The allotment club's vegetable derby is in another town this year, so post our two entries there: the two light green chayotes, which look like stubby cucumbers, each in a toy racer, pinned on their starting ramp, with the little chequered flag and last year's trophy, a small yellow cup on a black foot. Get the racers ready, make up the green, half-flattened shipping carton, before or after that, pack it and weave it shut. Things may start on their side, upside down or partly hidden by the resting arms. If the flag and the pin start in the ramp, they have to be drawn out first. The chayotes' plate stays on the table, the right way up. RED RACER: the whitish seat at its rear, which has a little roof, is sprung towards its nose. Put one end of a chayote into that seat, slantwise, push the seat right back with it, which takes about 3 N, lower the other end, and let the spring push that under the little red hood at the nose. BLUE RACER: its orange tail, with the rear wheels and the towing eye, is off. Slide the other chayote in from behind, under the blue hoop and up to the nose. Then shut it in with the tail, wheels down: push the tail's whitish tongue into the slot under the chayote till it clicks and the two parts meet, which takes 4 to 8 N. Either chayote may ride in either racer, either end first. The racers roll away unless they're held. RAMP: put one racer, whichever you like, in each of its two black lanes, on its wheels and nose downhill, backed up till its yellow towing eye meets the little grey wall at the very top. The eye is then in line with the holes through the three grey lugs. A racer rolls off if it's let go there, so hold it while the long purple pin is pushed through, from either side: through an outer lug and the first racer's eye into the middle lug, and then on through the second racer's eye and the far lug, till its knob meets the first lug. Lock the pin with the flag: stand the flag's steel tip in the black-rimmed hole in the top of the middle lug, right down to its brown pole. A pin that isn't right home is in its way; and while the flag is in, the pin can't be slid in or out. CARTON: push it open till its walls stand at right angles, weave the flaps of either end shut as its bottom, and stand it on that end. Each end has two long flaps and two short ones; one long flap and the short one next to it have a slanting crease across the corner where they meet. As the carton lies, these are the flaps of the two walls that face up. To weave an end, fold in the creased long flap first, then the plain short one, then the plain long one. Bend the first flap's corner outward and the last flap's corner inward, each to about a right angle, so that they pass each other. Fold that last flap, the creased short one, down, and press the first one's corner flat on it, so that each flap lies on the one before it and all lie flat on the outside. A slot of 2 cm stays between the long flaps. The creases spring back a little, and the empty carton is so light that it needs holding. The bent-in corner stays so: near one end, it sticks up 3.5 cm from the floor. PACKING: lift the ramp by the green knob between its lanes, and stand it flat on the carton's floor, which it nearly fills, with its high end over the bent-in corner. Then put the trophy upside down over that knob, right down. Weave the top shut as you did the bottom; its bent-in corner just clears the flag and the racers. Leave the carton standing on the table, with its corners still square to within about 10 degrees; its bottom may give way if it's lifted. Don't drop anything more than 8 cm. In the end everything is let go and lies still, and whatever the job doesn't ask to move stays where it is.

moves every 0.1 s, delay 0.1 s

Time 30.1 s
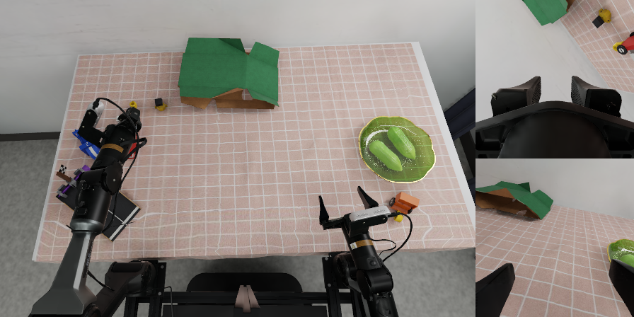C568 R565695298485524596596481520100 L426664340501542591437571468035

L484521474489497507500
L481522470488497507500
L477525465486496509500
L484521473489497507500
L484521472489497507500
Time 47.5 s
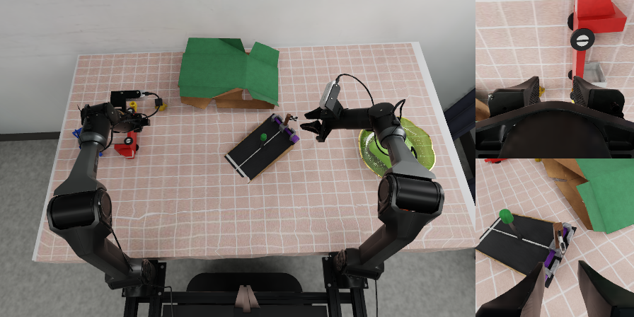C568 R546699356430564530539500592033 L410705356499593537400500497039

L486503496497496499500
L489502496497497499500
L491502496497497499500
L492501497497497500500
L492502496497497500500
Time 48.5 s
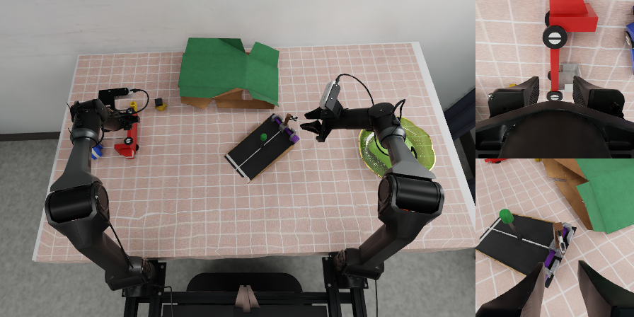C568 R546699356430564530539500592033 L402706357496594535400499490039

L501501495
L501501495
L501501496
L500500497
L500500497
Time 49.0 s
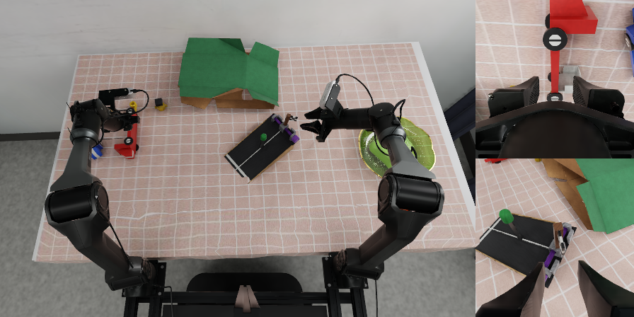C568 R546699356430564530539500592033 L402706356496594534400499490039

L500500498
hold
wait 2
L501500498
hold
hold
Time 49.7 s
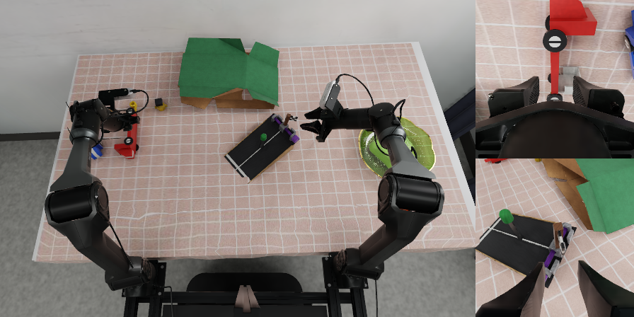C568 R546699356430564530539500592033 L402706356496594533401499490039

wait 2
R494502501 L500514505
R489505503 L499527510
R487506504 L498536514
R487506504 L498538515
R486509506 L499532512
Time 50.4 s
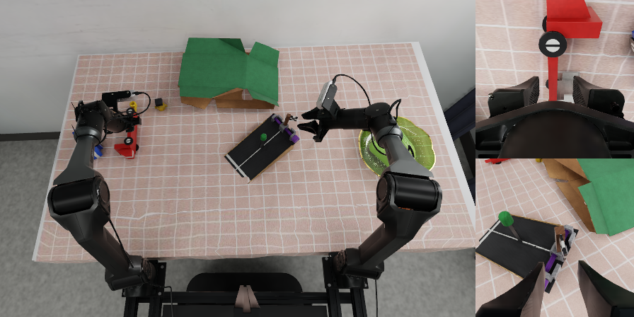C568 R544701356429564530539500592033 L401714359496595532401499489039

R484513507 L501525509
R483516508 L502515505
R482517509 L503508503
R483516508 L504503501501500499480
R483516508 L504501500501500499480
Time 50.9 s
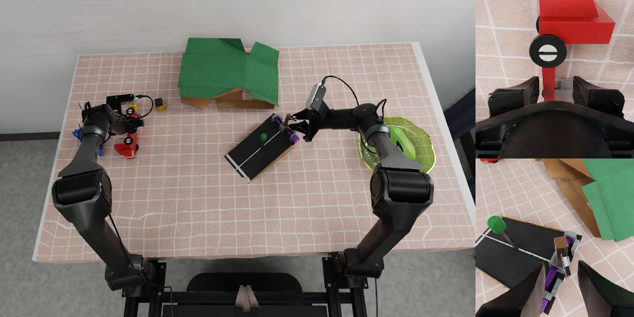C568 R537706359429564530539501592033 L400721361495595532401499489035

R485513508 L504500500501500499470
R487511507 L504500499501500500479
R492506505 L504500499501500500489
R496503504 L504499499501500500490
R499499502502501499484 L504499499501501500490
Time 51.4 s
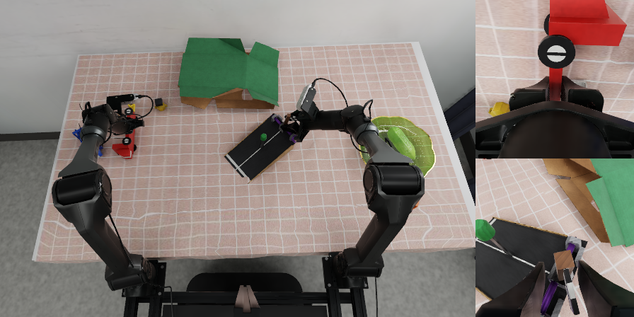C568 R532711361429564529539501592033 L400721361495595532401499489011

R501498501502501499484 L504499499
R501498501501501499475 L507484497500501501490
R501498500501500499482 L511470494499502502490
R501498500501500499489 L512466494
R502498500501500499489 L519470489499503507490
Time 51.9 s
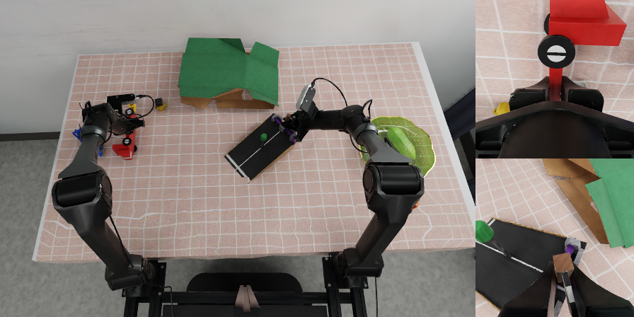C568 R532710361429564530539500592011 L402718359495595530401498489011

R502498499501500499489 L527479483498504511490
R502497499 L533486478496505513490
R502497499 L534491473495506515490
R502497499 L533492471495506517490
R502497499 L523493477497505514490
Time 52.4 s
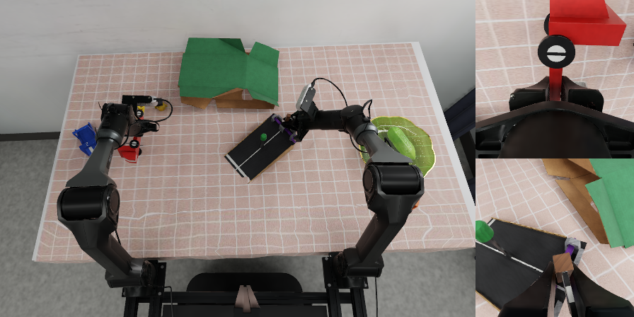C568 R532710361429564530539500592011 L413711352482595526402482497011

R502497499 L521494479499506516490
R502497499 L522495479500507518490
R502491499 L525497481501508521490
R502485499 L526498484502510522490
R501480500 L525500490504511521490
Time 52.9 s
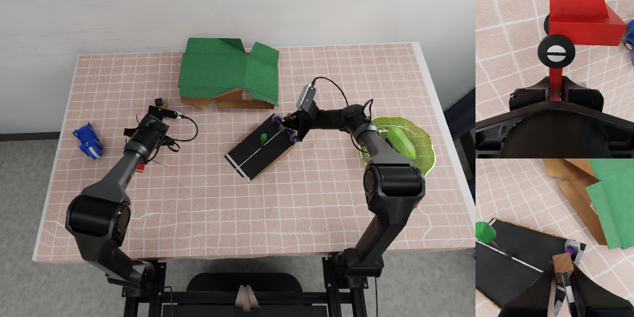C568 R532709361430564530539499592011 L423710344462588528409458508011

R501476500 L524501493505511521490
R500475500 L526503497506512520490
R500475500 L528507500506513520490
R499469494502500500490 L528510501506513517490
R499462489504500500490 L527509501506513515490
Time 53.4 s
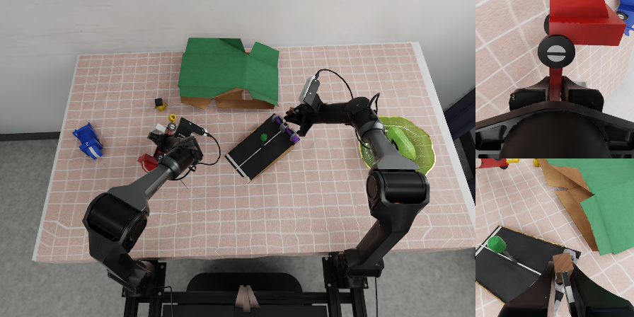C568 R533700361430564531539498592011 L436711342447573543427435519011

R499462488505500500490 L522507501505511513490
R498476491 L521508501505510511490
R498491495 L519508500505509510490
R498500497 L517508499504508509490
R498502498 L514507499504507508490
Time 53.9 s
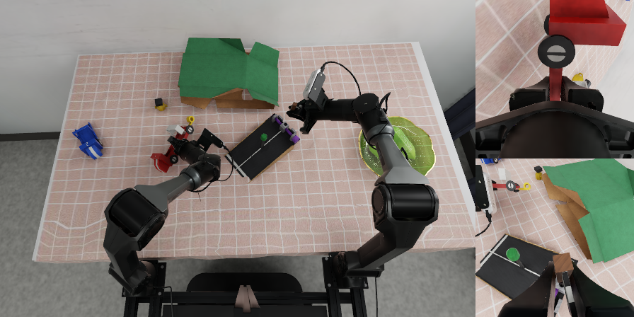C568 R533688359431563535539492592011 L446715343445561557440424524011

R498502498 L508504498503505506490
R498501498 L503505498502503504490
R498502498 L500506497501501503490
R498502498 L499508497500501503490
R498501498 L500509497500501503490
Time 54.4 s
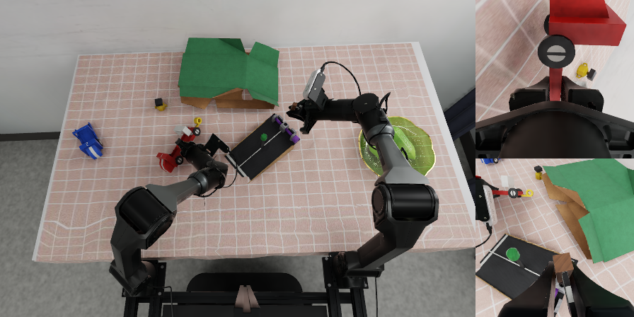C568 R533689359431563535539492592011 L450718343446557562445421525011

R498501498 L500509497500501503490
R498501498 L501509497
R498501498 L500507497
R498501498 L499504497
R498501498 L499502497
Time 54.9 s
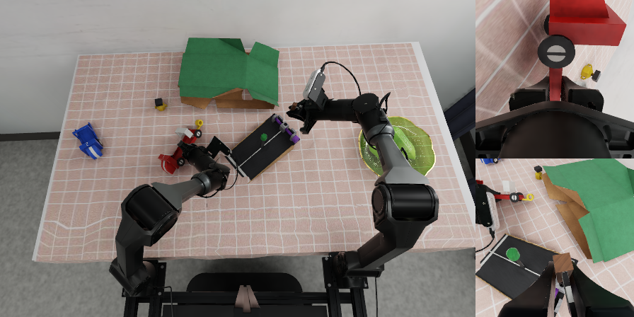C568 R533689358431563535540493592011 L451721343446556562446420525011

R498501498 L499501497
R499501498 L499501497
R499501499 L499500498
R499501499
hold
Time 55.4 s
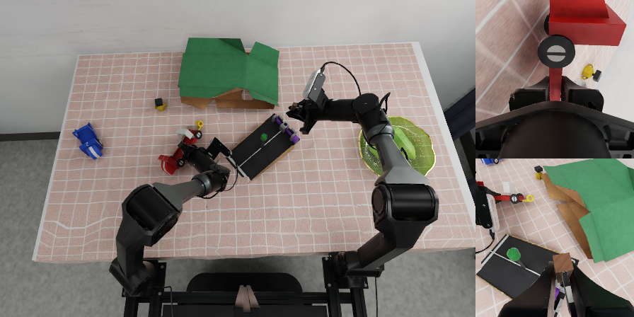C568 R533689358430563535540493592011 L451722343446556563447420526011

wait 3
R502500484500498495490 L499501499
R505499470500496489490 L499502499
R506498468501496488490 L499502500
R509508468499495486490 L499502500501500500514
R512518468497495483490
R511519475496496485490 L499501500500500500496
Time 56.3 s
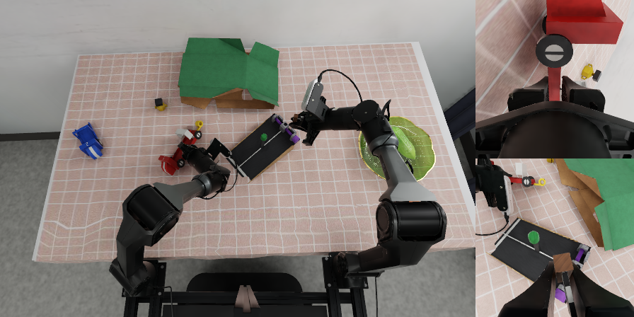C568 R535689347438573531533489594011 L450722343446555563447419525018

R514522476496496484490 L500502499499500500504
R518524475496496483490 L500502499499500500508
R515519480497497486490 L500502499499500500506
R519520481497497484490 L499502499499500500513
R522522481497497482490 L500502499499500500513
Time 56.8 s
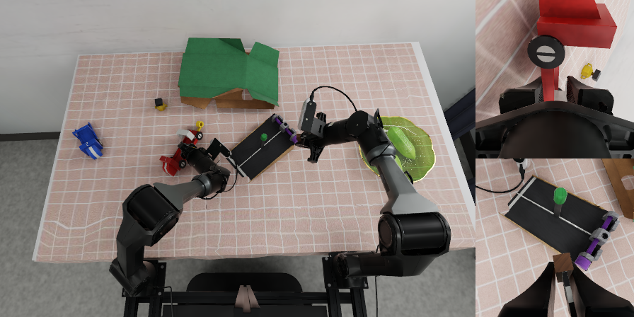C568 R541698336454586521524489596011 L450722343446555563447419525028

R518518485497497485490 L500502499499500500506
R522518485498497483490 L500502499499500500513
R525520484498496481490 L500502499499500500513
R531521482498495478490 L506500496499500500507
R535521483498494476490 L513499493
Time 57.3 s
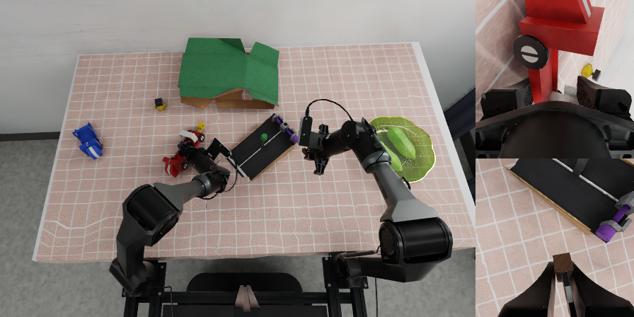C568 R549706328476596514516490598011 L451722343446555563447419525049

R536517486499494476490 L519498491
R536514488500493476490 L521496491
R533510492501493478490 L521482495502499497500
R531507495502494480490 L519470499504499495500
R526504497502495483490 L516465501505499494500
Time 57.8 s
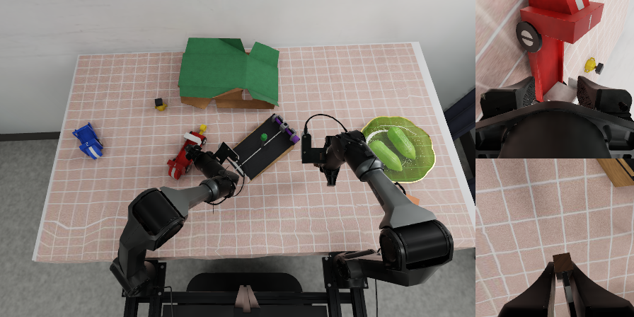C568 R562712321506599511503489599011 L457720339446555564448418526050

R523502499503495485490 L513459506507499491500
R522501501503494485490 L511457509508499488500
R522501502503493484490 L511455512510500486500
R522500504503493483490 L500456515509502483500
R522499506504492483490 L491460519508504481500
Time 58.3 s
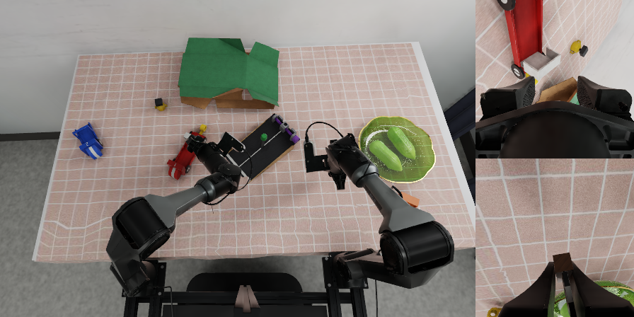C568 R572713320527595514492488599011 L462704342452554569439423518050

R518499506503493485490 L488468519506504483500
R517500507503492485490 L480477516505507484500
R516500509503492485490 L473483513504510485500
R514501509502492486490 L472486511503510485500
R511505513501491485490 L471490506503512486500
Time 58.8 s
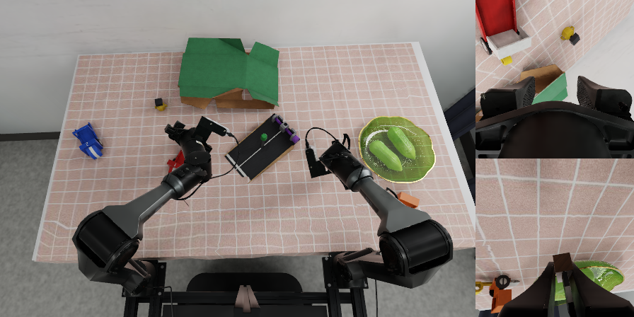C568 R579712322544587522479486597011 L453693348469558575424437517050

R509508515500490485490 L469494500504513486500
R508509515499491486490 L471498496504513486500
R504521514497493488490 L476500488504514486500
R500534514494495491490 L478501481505515486500
R498536512494496493490 L483500479505514487500
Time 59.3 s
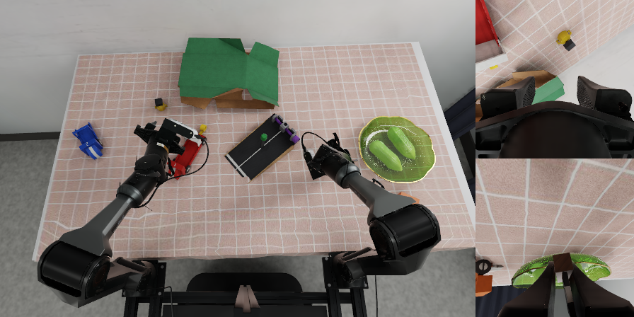C568 R583716327557578525467494594011 L437693346489560579417451526050

R497530510496497497490 L490501473506513486500
R496522508 L494502468508513485500
R496516507 L497501469509512486500
R497514505 L502503470509509485500
R498514504 L507504468508507484500
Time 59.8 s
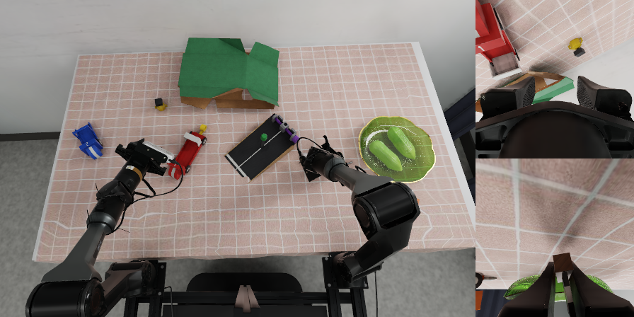C568 R582725329560577523466499594011 L430697333511556582414465536050

R498514503 L509508465507508484500
R499512501 L509503476506506488500
R499509501 L512507479503505489500
R499507501 L513514479499504488500
R499506501 L514521475497503486500
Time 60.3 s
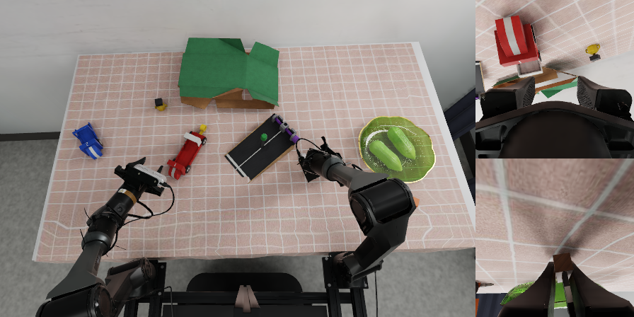C568 R582728329560576523465499594011 L431704321525552582411479540050

R499505501 L512514483498502489500
R499505501 L511518485495501491500
R499504500 L510523486492501491500
R499503500 L510525486491501491500
R499503500499499500521 L508514492495501493500
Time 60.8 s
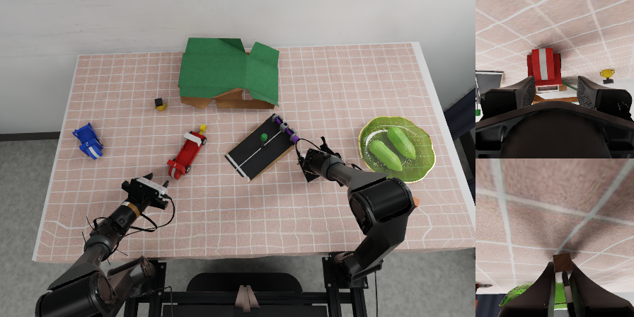C568 R582728329560577523465499594011 L434714312532558575410495542050

R499503500499499500521 L506502498499501496500
R499503500499499500515 L504496501502500497500
R499503500 L504495502502500497500
R499503500 L503495502502500497500
R499503500 L503495502502500497500
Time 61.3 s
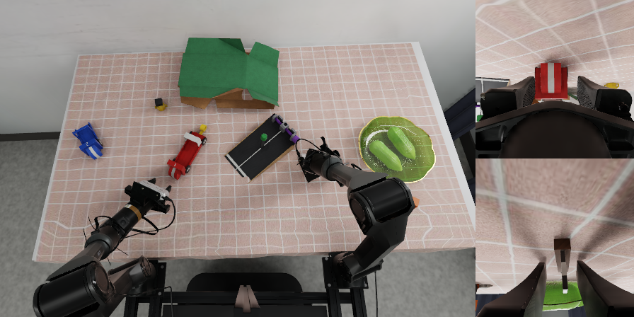C568 R582729329560577523465499594031 L435718310534560572410499543050

R500502501 L503495503503500497500
R500502501 L503495503503500497500
R499502500 L503495502503500498500
R491490497 L503494503503500497500
R483478493 L503494503502500497500
R480470491 L502494503502500497500
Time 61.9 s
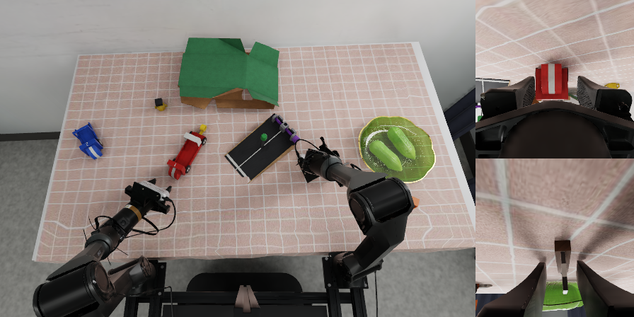C568 R581728329560577523464500593031 L435718310534560572410499543050

R489461491505503503500 L502494503503500497500
R499456491509506506500 L502494504503500498500
R505461492510507507500 L503493504503500498500
R512469495509512508509 L502493504503500497500
R519476498508517509509 L502494504503499497500
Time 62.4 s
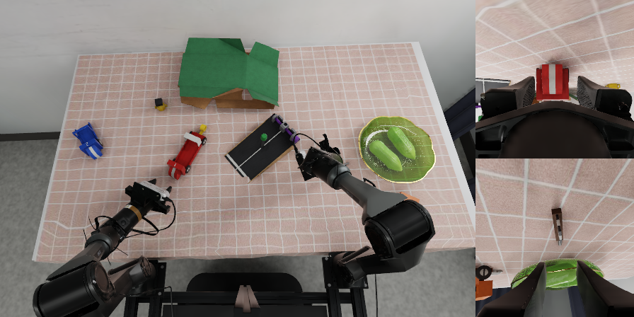C568 R577714326556578528468489594033 L435718309534561572410499543050

R522480502507521510512 L502493504503499497500
R522481506507522511508 L502493504503500497500
R522482509507522511513 L502494504503500497500
R522484510507523511509 L502494504503500497500
R523485511507523511513 L503494504503500497500
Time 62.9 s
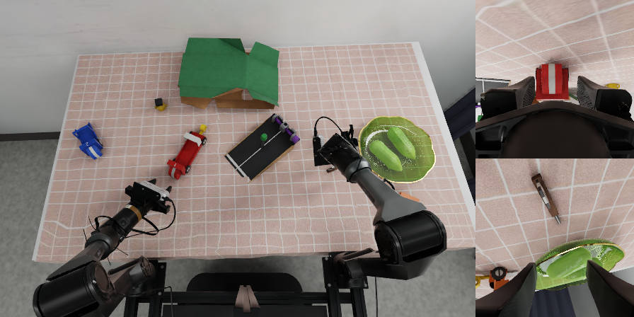C568 R585708328552583521497478597053 L435718309534561572410499543050

R524487511507523511509 L503493504503500497500
R525490511506523511500 L503493503503500498500
R526491512506523511500 L502494504503499497500
R527491512507524511500 L502494504503499497500
R528491513507524511500 L502493504503500498500
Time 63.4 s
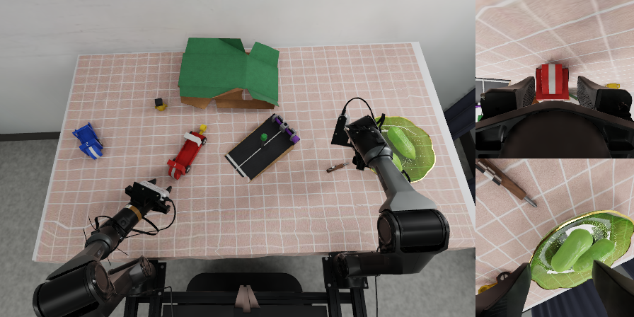C568 R596704332545588514530471591064 L435718310534560572410499543050

R530491512507524511500 L502494503503500498500
R532491512508523511500 L502494503502500497500
R534492512508523511500 L503494503502500497500
R536493513508523511500 L502494503503500497500
R538496513508523510500 L502493504503500498500
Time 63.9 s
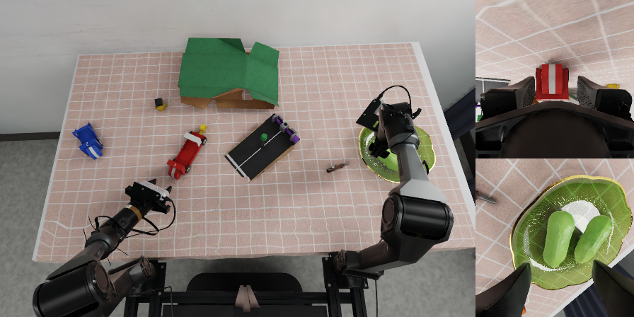C568 R609701337536593510561469573064 L435718309534561572410500543050

R540499513508523510500 L502493504503500498500
R528499510506516508500 L502494504503500498500
R526507510503514507500 L502494504503500498500
R526513510502513507500 L502493504503500498500
R528516510502513507500 L502493504503500498500
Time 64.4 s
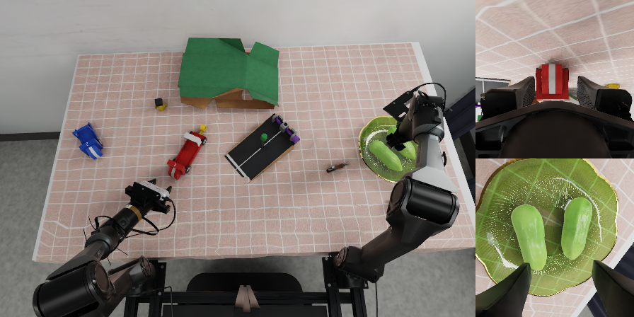C568 R623703341528596508580472554064 L435718309534561572410499543050

R521511507502510506500 L502494504503500498500
R512511507501507504500 L502493504503500498500
R506511507499504503500 L502493504503500498500
R504512506499503503500 L502494504503500498500
R504511504499502502500 L502494504503500498500
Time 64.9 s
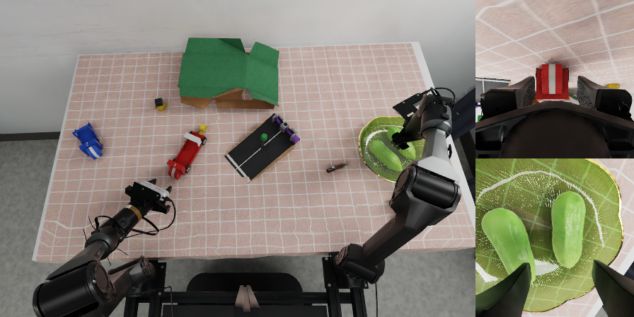C568 R630711343523597504586478546064 L435718309534561572410499543050

R504508504499502502500 L502493504503500498500
R504506504 L502493504503500498500
R503504504 L502494504503499497500
R503504504500502501500 L502494504503499497500
R504504504 L502493504503500498500
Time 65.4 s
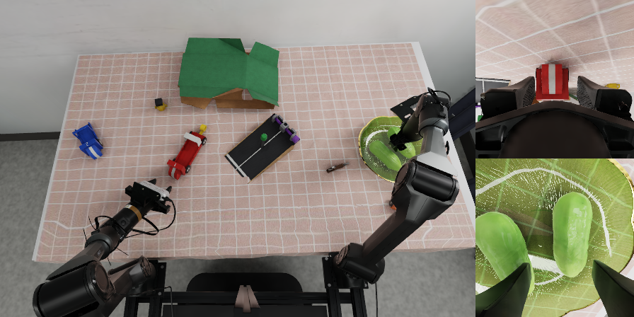C568 R630716344521598500587481546064 L435718310534560572410499543050

R503503503500502502500 L502494503503500498500
R502500503 L502494503503500497500
R502497502 L502494503503500498500
R502496502 L503494503503500498500
R502495502 L503494503502500498500
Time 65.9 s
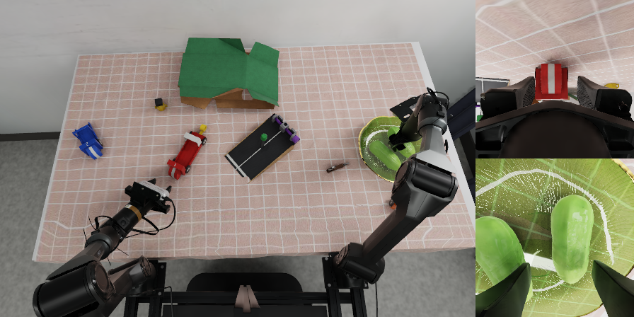C568 R631718344521598499587482546064 L435718310534560572410499543050

R502495501 L502494503503500498500
R502496501 L502494503503500497500
R502496501 L502494503503500498500
R502496501 L503494503503500498500
R502496501 L503494503503500498500
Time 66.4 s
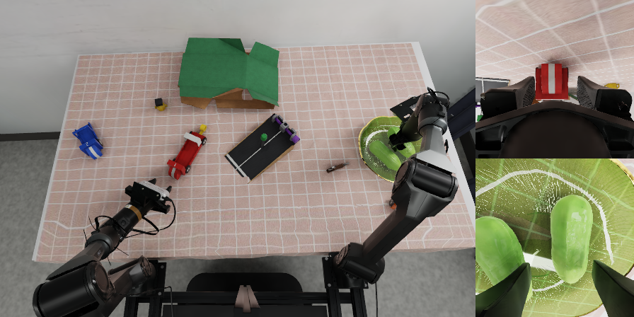C568 R631718344520598500587482546064 L435718310534560572410499543050

R502496501 L502494503503500498500
R501496501 L502494503502500497500
R501496501 L502494503502500497500
R501497501 L502494503503500497500
R501497501 L502493504503500498500
R501498501 L502493504503500498500
R500498501 L502493504503500498500
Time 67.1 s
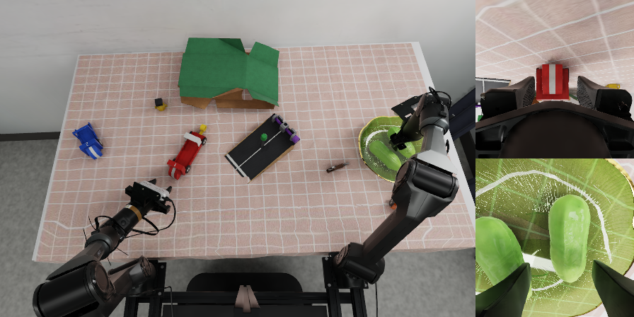C568 R631717345520598500588482545064 L435718309534561572410500543050

L501493504503500498500
R500498501 L501494504503500498500
R500498501 L502493504503500498500
R500498501 L502493504503500498500
L502493504503500498500
L501493504503499498500
L501493504503499498500
L502493504503500498500
L501493504503500498500
R502502504 L509499516504498497500
R505505508500501500500 L517504527505497496500
R505506509 L516509534505497497500
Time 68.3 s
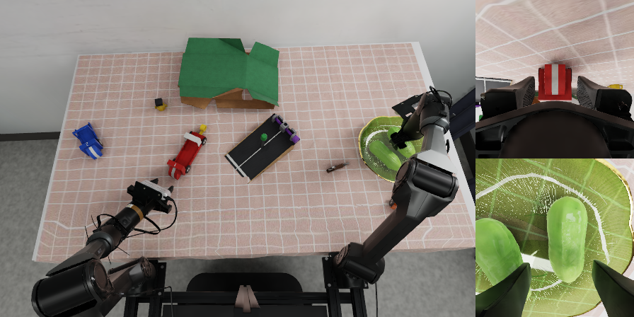C568 R632717346520598501588482544064 L438719311535560571410501544050

R504507508 L511510538506496498500
R504512504 L508505535507497498500
R504518502 L507501531507498498500
R505521501 L503496522506498498500
R505523501 L501493515506499499500
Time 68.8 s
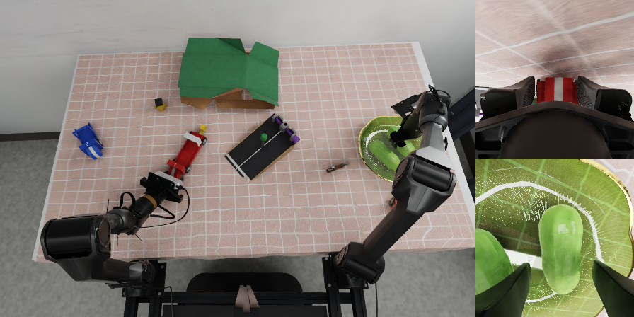C568 R633721348519598499588483544064 L442727320534560572409501542050

R505521501 L500490510505499499488
R504520500 L500489508505499499488
R502513500 L499489507505499498460
R501509499 L499488507505499498461
R501504499501501499488 L499489507505499498469
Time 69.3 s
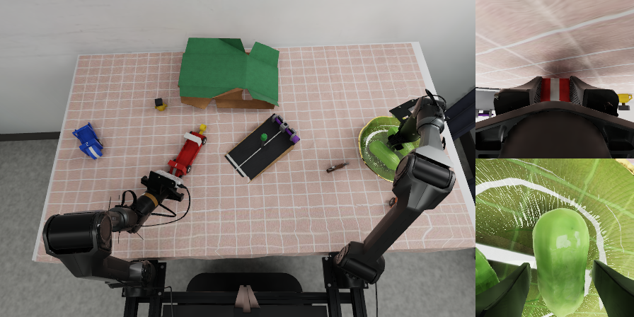C568 R635727348519598499588483544064 L443727320534560572409501542032

R500501499501501499488 L499489506505499498469
R500500500501501499460 L499488506505499498469
R500499500501500499460 L499488506505499498490
R500498500500500499461 L505476501505501498490
R500498500500500499461 L511464495505504498490
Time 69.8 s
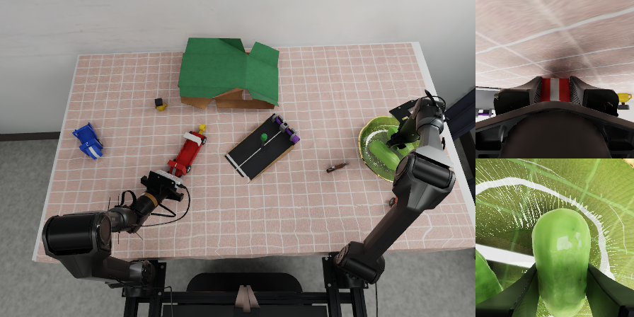C568 R634728348519598499589483543040 L443726320534560573409501542032

R500498500501500499461 L511465494504504498490
R500497500 L521474488503508498490
R500498500 L529480483503511498490
R500497500 L535481479503514498490
R500497500 L526485485503510498490
